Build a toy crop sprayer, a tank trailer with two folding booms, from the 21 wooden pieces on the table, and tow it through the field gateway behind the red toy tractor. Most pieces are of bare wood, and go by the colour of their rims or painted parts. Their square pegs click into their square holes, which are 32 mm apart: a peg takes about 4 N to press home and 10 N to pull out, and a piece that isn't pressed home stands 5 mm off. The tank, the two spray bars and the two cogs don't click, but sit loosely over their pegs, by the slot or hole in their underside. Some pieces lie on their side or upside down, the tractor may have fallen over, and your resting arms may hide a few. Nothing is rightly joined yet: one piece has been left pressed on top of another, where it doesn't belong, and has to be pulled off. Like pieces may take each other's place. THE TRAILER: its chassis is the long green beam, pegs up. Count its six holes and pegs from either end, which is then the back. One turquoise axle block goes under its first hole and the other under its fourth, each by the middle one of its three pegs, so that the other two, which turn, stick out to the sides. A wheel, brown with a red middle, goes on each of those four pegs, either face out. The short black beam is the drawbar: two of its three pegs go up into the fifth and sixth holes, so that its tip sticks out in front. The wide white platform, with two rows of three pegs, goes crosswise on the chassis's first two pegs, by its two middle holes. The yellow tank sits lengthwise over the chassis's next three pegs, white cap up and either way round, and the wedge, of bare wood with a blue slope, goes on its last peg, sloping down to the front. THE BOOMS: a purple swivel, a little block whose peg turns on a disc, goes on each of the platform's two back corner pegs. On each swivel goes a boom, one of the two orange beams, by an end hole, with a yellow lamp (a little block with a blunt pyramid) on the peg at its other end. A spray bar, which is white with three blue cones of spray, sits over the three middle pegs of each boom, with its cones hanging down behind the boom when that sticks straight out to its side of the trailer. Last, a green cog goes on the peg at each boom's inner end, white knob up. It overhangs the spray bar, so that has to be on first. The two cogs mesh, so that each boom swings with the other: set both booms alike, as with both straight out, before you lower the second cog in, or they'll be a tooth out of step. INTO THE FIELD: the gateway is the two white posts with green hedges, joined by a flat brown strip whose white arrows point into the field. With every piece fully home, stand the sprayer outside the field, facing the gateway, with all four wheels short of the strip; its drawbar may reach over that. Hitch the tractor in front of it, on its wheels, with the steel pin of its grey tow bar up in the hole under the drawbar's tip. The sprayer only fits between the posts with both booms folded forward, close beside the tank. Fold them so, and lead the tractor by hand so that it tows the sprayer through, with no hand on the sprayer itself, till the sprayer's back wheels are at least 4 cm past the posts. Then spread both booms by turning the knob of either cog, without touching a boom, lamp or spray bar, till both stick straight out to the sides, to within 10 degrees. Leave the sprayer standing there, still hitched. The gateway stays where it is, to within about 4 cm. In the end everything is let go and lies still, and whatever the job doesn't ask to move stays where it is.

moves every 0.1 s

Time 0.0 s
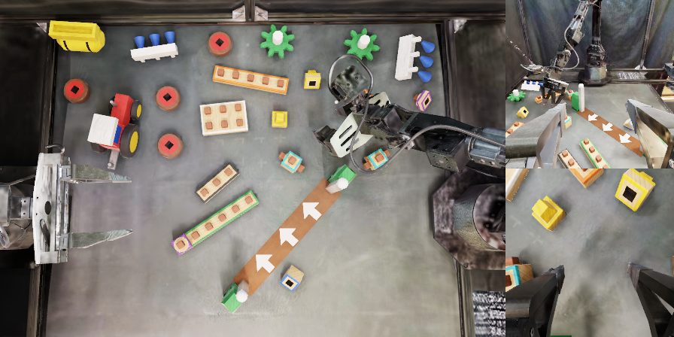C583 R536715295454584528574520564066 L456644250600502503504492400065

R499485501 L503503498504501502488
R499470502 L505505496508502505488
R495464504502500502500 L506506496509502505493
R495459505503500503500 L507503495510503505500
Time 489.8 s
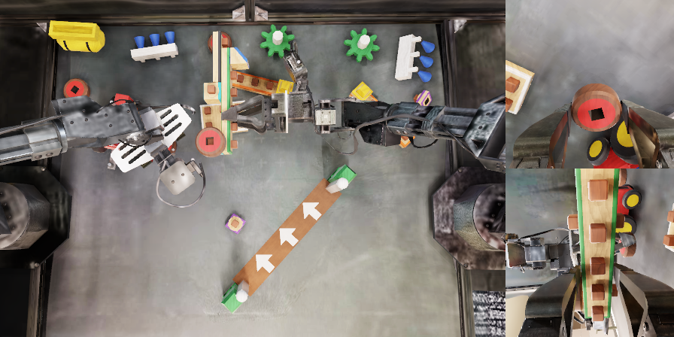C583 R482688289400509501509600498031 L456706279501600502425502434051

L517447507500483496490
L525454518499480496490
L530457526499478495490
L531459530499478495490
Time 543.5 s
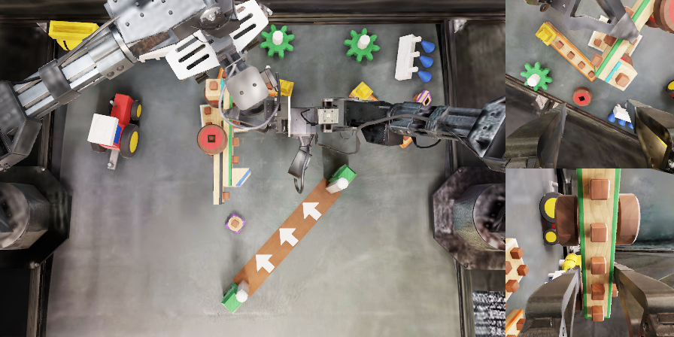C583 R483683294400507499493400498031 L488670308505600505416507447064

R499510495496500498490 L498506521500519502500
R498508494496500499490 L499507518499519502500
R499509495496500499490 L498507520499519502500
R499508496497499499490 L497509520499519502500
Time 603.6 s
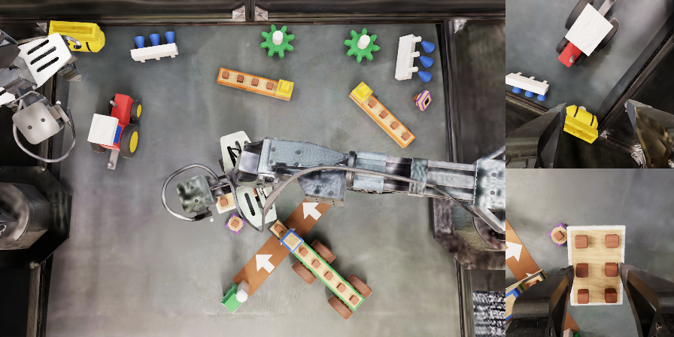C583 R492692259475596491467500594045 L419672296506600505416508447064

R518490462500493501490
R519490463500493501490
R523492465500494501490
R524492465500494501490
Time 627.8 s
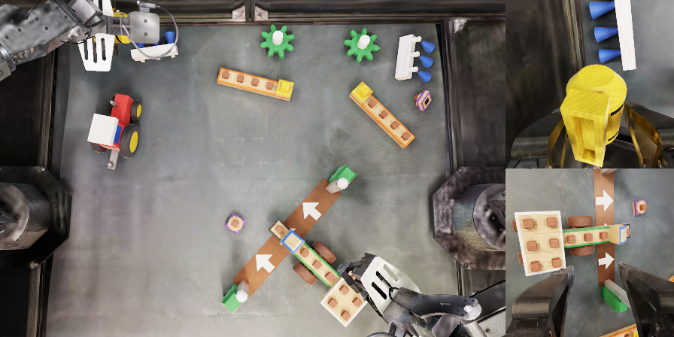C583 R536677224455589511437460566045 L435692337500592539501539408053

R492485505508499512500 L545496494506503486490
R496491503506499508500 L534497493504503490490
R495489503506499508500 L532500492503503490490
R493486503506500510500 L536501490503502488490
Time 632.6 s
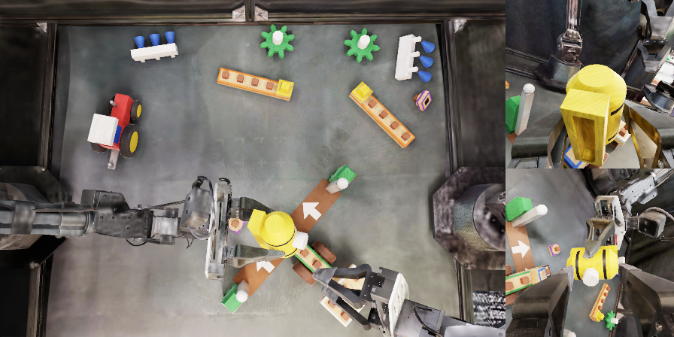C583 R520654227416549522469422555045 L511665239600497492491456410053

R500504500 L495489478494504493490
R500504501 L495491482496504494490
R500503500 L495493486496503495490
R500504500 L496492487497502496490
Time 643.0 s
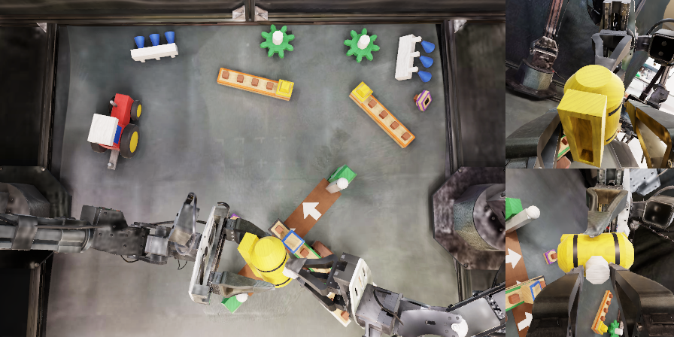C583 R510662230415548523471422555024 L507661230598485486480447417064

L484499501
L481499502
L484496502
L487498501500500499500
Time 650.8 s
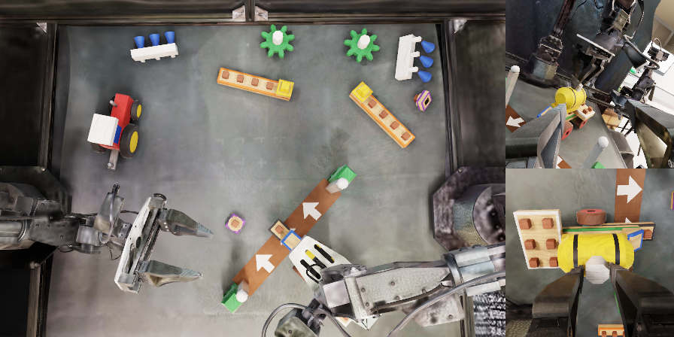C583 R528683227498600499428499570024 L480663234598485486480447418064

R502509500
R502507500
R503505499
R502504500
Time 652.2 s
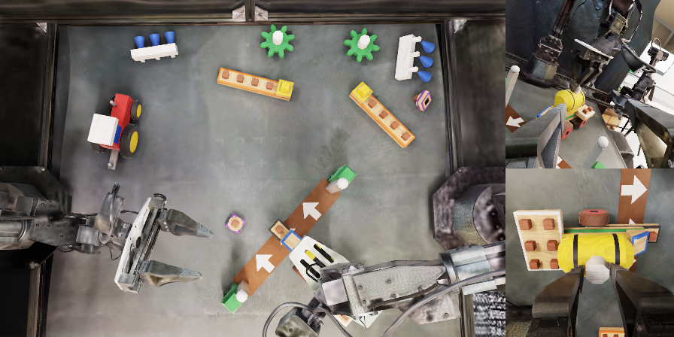C583 R529685227499600499428500569024 L480663234598485486480447418064

R498495500
R498495499
R497498499
R496499498501500501490
R496498498
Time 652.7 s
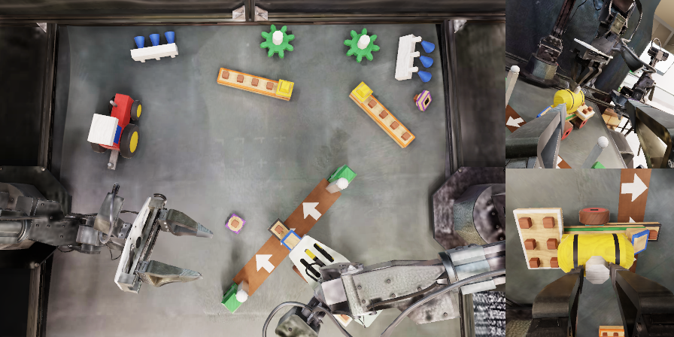C583 R529685227500600499428500569024 L480663234598485486480447418064

R497498497
R498498498
R498497499
R498498498
R498497498
R498497499
R498498498
R498497498
R497497499
R498497498
R498497499
R498497498
R497497498
R498497498
R498497498
R498497498
R498495499
R498492499
R498492499
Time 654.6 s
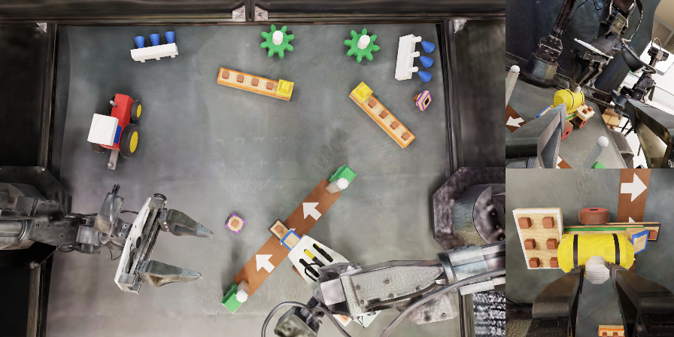C583 R529685227500600499428500569024 L480663234598485486480447418064

R498493498
R496495498
R495497497500500503490
R496496497
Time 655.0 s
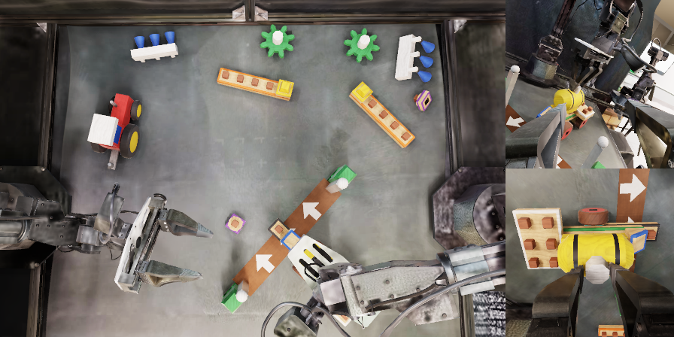C583 R528685227499600499428500569024 L480663234598485486480447418064

R496496497
R498497497
R498497498
R498496497
R499497497
R499497498
R499497498
R498496498
R498497498
R499497498
R499497498
R499497498
R499497498
R498497498
R499497499
R498497498
R499497498
R499497498
R499497499
R499497499
R499496498
R499498498501500500490
R500500498501500499490
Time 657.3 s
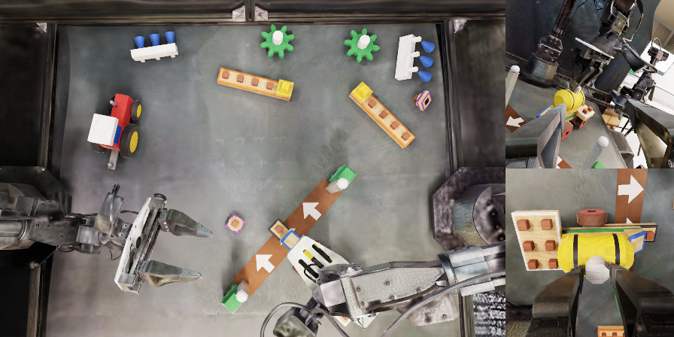C583 R528685227499600500428499570024 L480663234598485486480447417064

R500500498
R499499498
R499498498
R499498498
R499499498
R499498499
R499498499
R498498498
R498497498
R498497498
R499497498
R498497498
R499498498
R498497498
R498498498
R498496498
R499497497
R499497498
R499498498
R499498498
R498498499
R499497498
R499497498
R498497498
R499498498
R499498498
R498498498
R498498497
R498498498
R499497498
R499495498
R499492498
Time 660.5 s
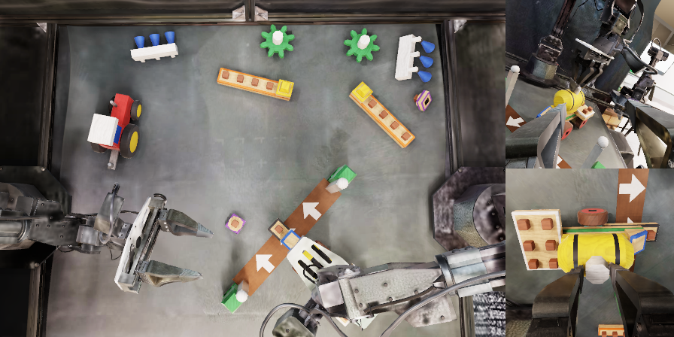C583 R528685227500600500428500570024 L480663234598485486480447417064

R499493498
R499495499
R500498499499499502490
R501500501
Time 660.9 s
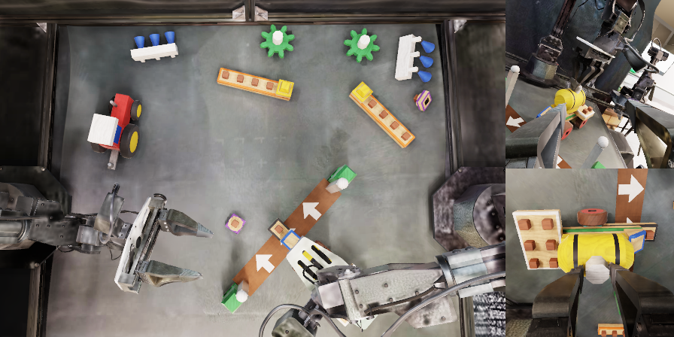C583 R528684227499600500428499570024 L480663234598485486480447417064

hold
R501498501
R501496501
R502497501
R502496501
R502497501
R502497501
R502496501
R502497501
R502497501
R502497501
R502497501
R502497500
R502497501
R502497501
R502497501
R502496501
R502497501
R502497501
R502497501
R502498501
R502497501
R502497501
R502497500
R502496500
R502497500
R502496500
R501497501
R501497501
R502497501
R502497501
R502497501
R502497502
R502497501
R502497500
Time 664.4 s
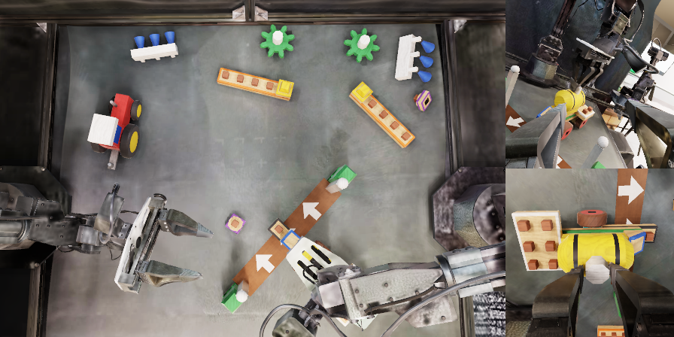C583 R527685227499600500428499569024 L480663234598485486480447417064

R501497502
R501497500
R502497500
R502499500
R501498500
R502500501499500500490
R502501501
R502502502498501500490
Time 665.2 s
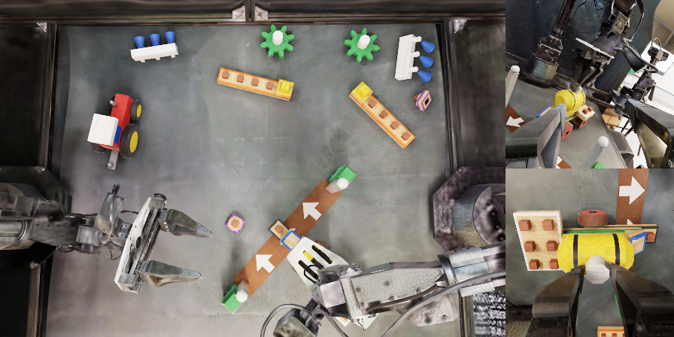C583 R528685227499600499428500569024 L480663234598485486480447417064

R501501502
R501500502
hold
R501499501
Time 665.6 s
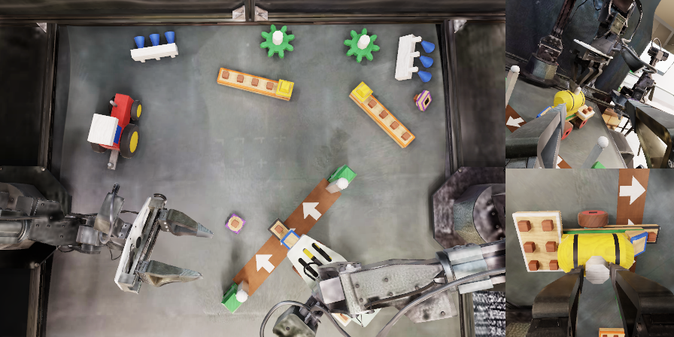C583 R528686227499600498428501570024 L480663234598485486480447417064

R501499501
R501498501
hold
hold
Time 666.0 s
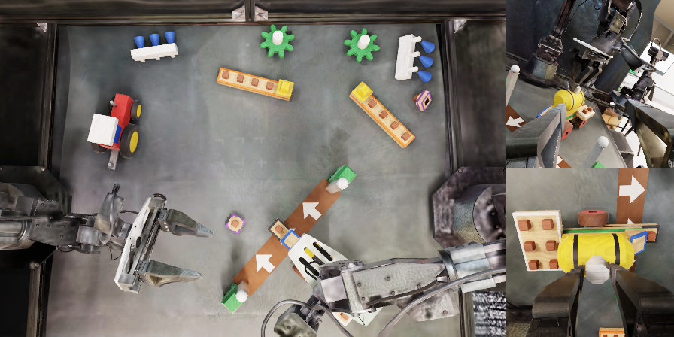C583 R528685227498600498428500570024 L480663234598485486480447418064

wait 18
R499504499501499500490
R499507499502499500490
R498507498
R500509498
R500511497
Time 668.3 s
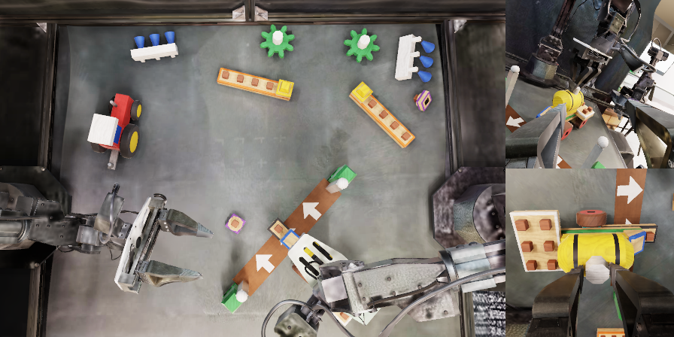C583 R528686227497600499428499569024 L480663234598485486480447418064

R500510497
R500508498
R501507498
R501505498
R501509498
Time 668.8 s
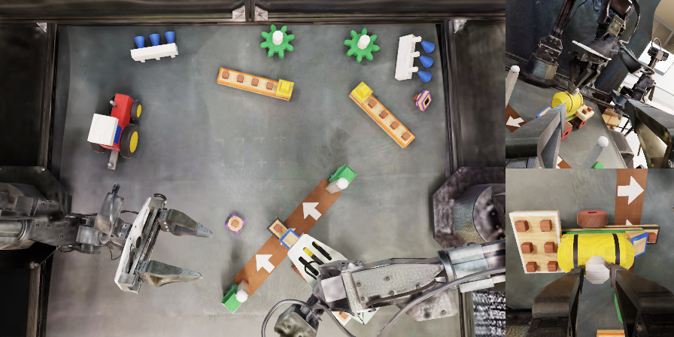C583 R528687227497600499428499569024 L480663234598485486480447418064

R502511499501500497490
R502511498501500497490
R502509498
R501508499
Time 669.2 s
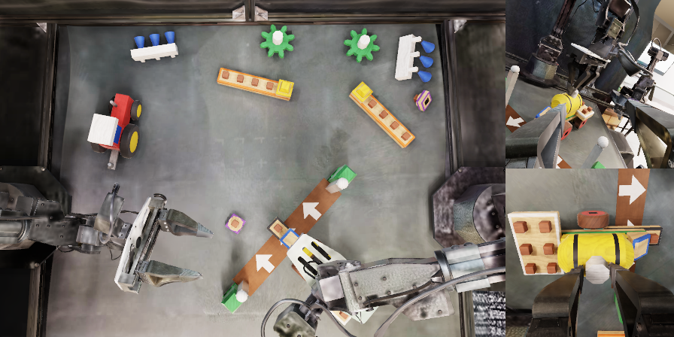C583 R528688227498600499428499569024 L480663234598485486480447418064

R501507498
R502507499
R502508499
R502507499
R502508499
R501507499
R501507499
R502508499
R501507498
R502507498
R501507499
R501507499
R502507499
R502507499
R501507498
R501507499
R502507499
R501507498
R502507499
R502507499
R500504500501500499490 L496499485500505500500
R499500500500500500490 L493499470500509500500
L493499470500509500500
R499501500500500500516 L490499469500509500500
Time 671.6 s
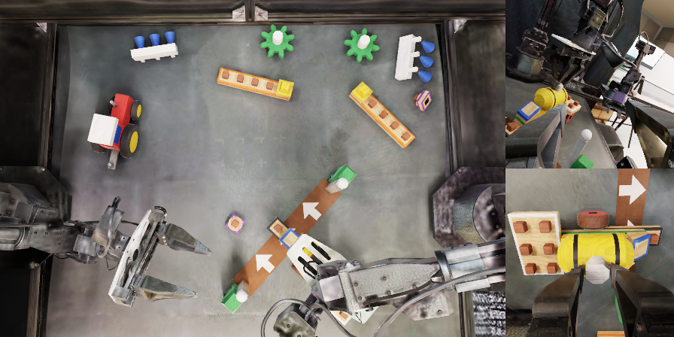C583 R528688227498600499428499569024 L479663226596485478474447419064

R499501498500500500516 L488500466500510501500
R499500499500500500514 L486500462500512501500
R497489500 L483501461500512501500
R493478501500499501500 L482503461500512501500
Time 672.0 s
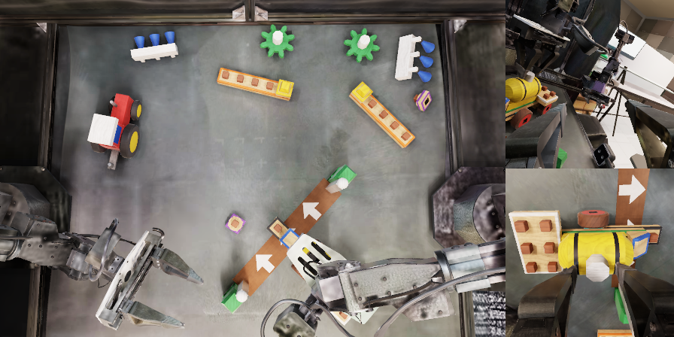C583 R528686228499600499428500569039 L475662213593485466463447423064

R491473501 L481503463501511501500
R478482506500498501496 L481502465500511501500
R468494509501496500500 L480503466500511501500
R460503512501496500500 L479502467501511501500
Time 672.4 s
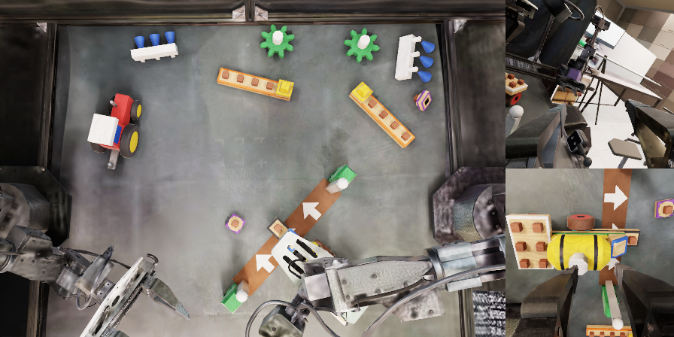C583 R522680229497600499426499567036 L470662202588485455455447428064

R459508514501496499500 L477502466501512500500
R458510516501496499500 L476503467501512501500
R459511517501496500500 L475502468500511501500
R461513518501496500500 L473502468500512501500
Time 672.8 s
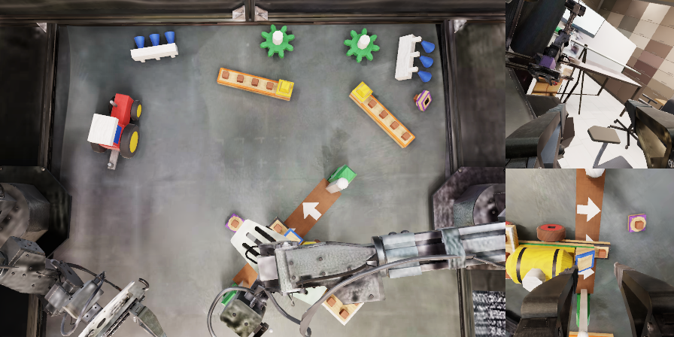C583 R508683234498600499422499563036 L463662190581486443445447435064

R463515519501496500500 L472502469501512501500
R463514519500496500500 L472502471501511501500
R466521519500496500500 L470502471501512500500
R471526519500497499500 L469503471501512500500
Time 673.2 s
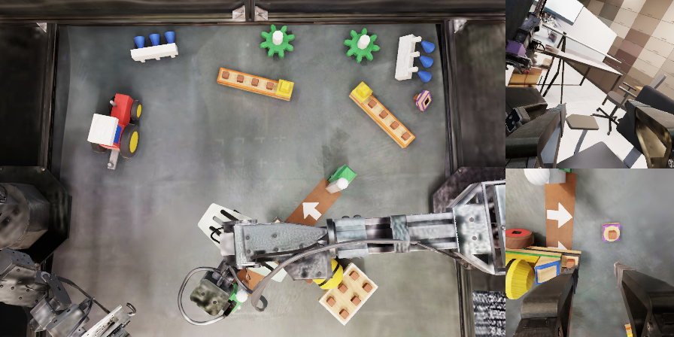C583 R494690242498600499418499558036 L453662178571486431436447445064

R474527516500497500500 L471504474501511500500
R483529511 L469503474501511501500
R489526506500499500500 L471503478501510501500
R495524502 L474502481501509500500
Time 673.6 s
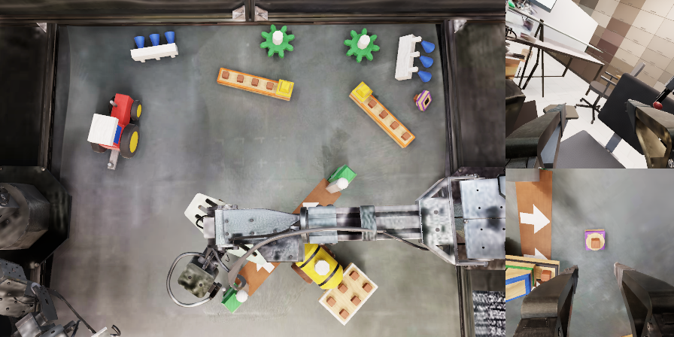C583 R489698245498600499417499556036 L444662169563486423430447452064

R498522501 L478502485500508500500
R500516501 L486502492500505500500
R501510501 L488503493501504501500
R501506500 L488504493501504501500
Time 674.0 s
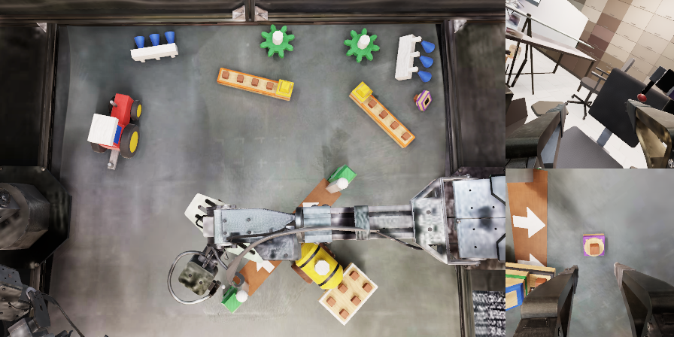C583 R488702246498600499417499556036 L439662165557486419427447458064

R500504500 L487504493501504501500
R501504500 L489502494501503500500
R501505499 L491502495501503500500
R501504499 L491502495
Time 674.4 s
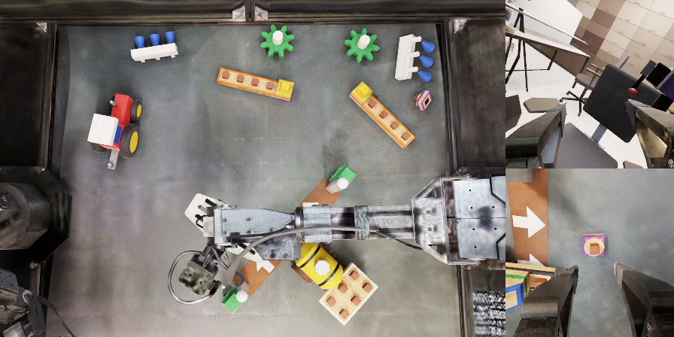C583 R488702246498600499417499556036 L435662163554486417425447460064

R500505499 L492502496501502500500
R501504499 L491501496500503500500
R501504499 L495501499
R501504499 L496502499
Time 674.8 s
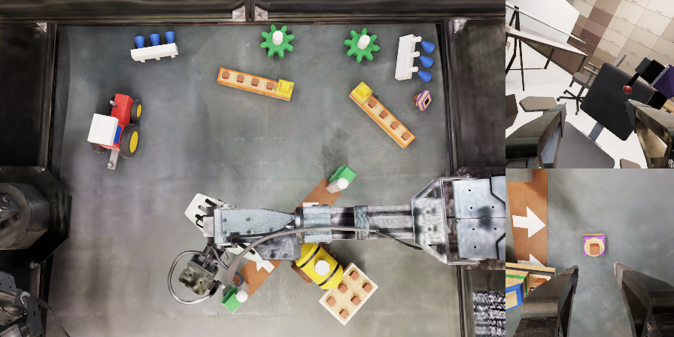C583 R488702246498600499417499556036 L434662162553486416425447462064

R501504499 L497502499
R501504500 L498502500
R500504500 L497501499
R501505500 L498502500
R501504499 L498502500
R501504499 L499502501
R500504501 L499502500
R501504500 L498502500
R501504499 L498502500
R500502499 L498503501
R501504500 L499502500
R501503500 L499503500
R501504500 L499502500
R500502499 L499502500
R501504500 L499502500
R501512500 L499502500
R500520500 L499503501
R501525500501500498500 L498502500
R501524500 L498502500
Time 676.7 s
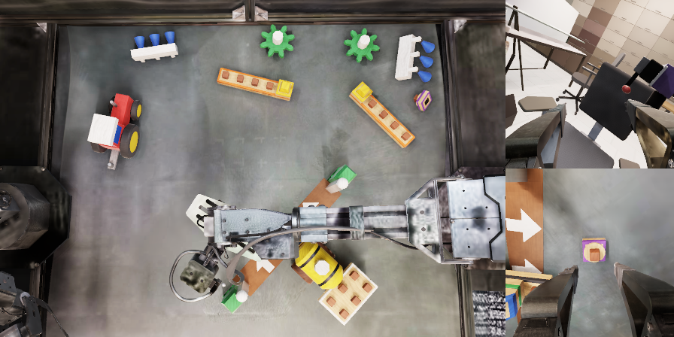C583 R488708246499600500417499556036 L433662162552486416424447462064

R502521500 L498502500
R502517499 L499502501
R501512498 L498503500
R501511499 L499503500
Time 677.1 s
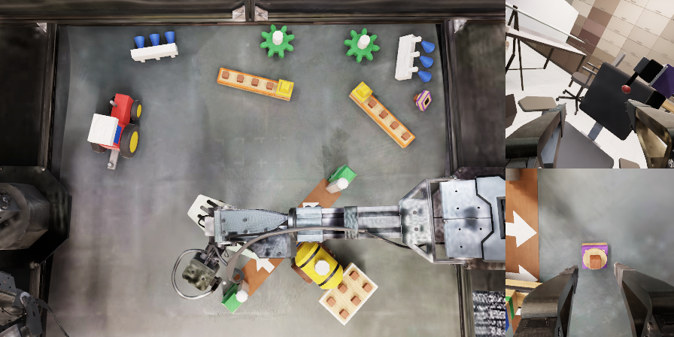C583 R488711246499600500417499556036 L433662162552486416424447462064

R502512499 L499502501
R503513498 L499502501
R502513499 L499502501
R502513499 L499502500
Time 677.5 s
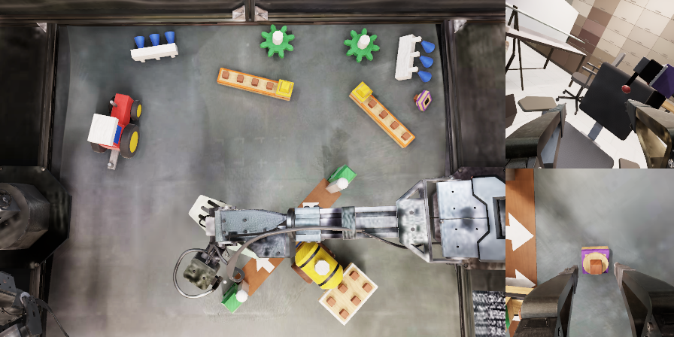C583 R488715246499600500417499556036 L433662162552486416424447462064

R501509499 L499503500
R501506499 L499502500
R501505499 L499502500
R502505499
R501504499 L499502500
R502504499 L499502500
R502504499 L499502500
R501504499 L499502500
R502504499
R502504498 L500503501
R501502499
R501504499 L500502501
R501504498 L500502501
R501503499 L500502501
R502503500 L501501501
R501504499 L500503501
R501502499 L500502501
R502503498 L501502501
R502504499 L501503502
R501503499 L500503501
R501504499
R501504499 L500503501
R501504499 L500502501
R501504499 L500503501
R502503499 L499502500
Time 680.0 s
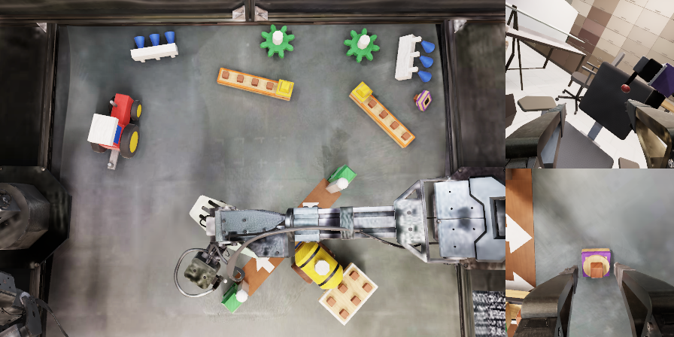C583 R488716246500600500417500556036 L433662162552486416424447462064

R501502499 L500502501
R502503500
R501502499 L500503501
R501502498
L501502501
R501502499
R500502500
R501502499
R501503499
hold
R500502499
R501502498
R502502499
R501502501
hold
R501502499500500500464
